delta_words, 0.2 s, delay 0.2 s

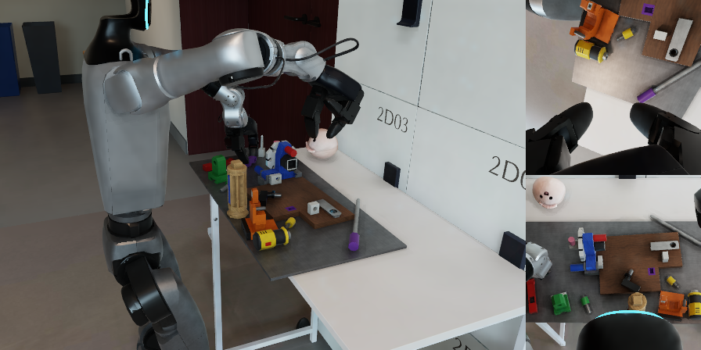R 115 293 859, -19 97 -15, 77 24 59, 34, tips -16 63 128, -16 106 125, -50 44 59. L -32 490 1232, 18 95 -27, 32 21 92, 47, tips 12 55 125, 14 111 132, 46 41 54. Camera 514, 0 40 92, 100 -1 0

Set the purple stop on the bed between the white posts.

R right 0 open 7t500500500i500499500m500500500 L left 2 down 3 tipaway 0 open 1i500500500
